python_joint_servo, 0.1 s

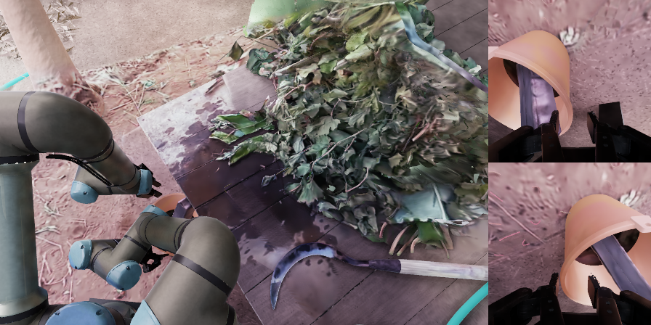R joints 154 -24 75 -120 -119 146, 270 272 -219, 30 -50 -81, 94 30 16, 40. L joints 96 -33 115 -166 -125 80, 481 332 -210, -3 -58 -82, 95 25 -21, 40. Camera 12 14 949, 47 1 -88, 8 -100 3
right.servo_j([2.695, -0.413, 1.305, -2.091, -2.074, 2.554])
right.gripper.move(0.040)
left.servo_j([1.673, -0.584, 2.015, -2.898, -2.187, 1.396])
left.gripper.move(0.040)

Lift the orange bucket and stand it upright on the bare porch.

right.servo_j([2.676, -0.389, 1.357, -2.186, -2.070, 2.540])
left.servo_j([1.624, -0.524, 2.019, -2.992, -2.178, 1.351])
